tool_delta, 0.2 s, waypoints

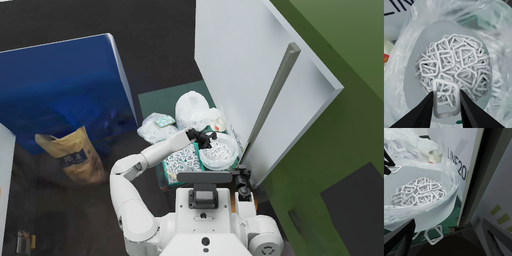R 291 1345 555, -1 38 92, 100 1 1, 89. L 128 1360 718, 60 79 8, 9 3 -100, 35. Camera 1509, 1 85 53, 100 -1 0

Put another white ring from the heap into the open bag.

L520496545501503502487
